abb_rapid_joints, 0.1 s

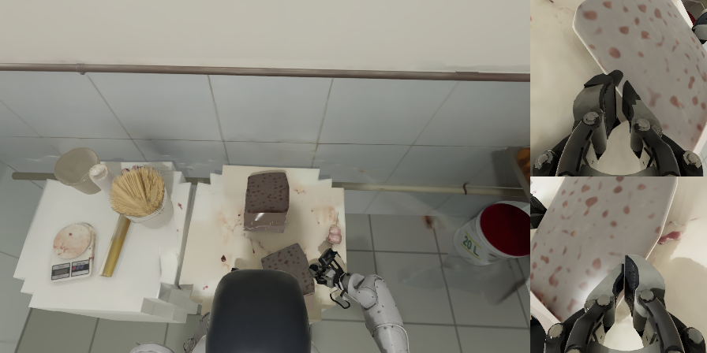R joints -96 -49 83 -99 -30 -40 39, 347 -178 59, 36 80 -48, 70 -57 -42, 0. L joints 116 -87 -70 -109 71 -13 -17, 293 7 52, 68 -60 -42, -39 -78 48, 0. Camera 78 -26 1319, 47 3 -88, 4 -100 -1
T_ROB_R: MoveAbsJ [-95.7,-49.1,83.4,-98.9,-30.3,-39.8,38.8], vmax, fine, tool0;
T_ROB_R: g_MoveTo 0.0;
T_ROB_L: MoveAbsJ [115.6,-86.6,-70.0,-109.4,71.2,-13.1,-17.5], vmax, fine, tool0;
T_ROB_L: g_MoveTo 0.0;

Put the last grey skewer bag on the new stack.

T_ROB_R: MoveAbsJ [-95.6,-49.6,82.6,-99.3,-29.4,-41.1,38.7], vmax, fine, tool0;
T_ROB_L: MoveAbsJ [115.5,-86.9,-69.2,-110.2,70.9,-13.7,-17.7], vmax, fine, tool0;
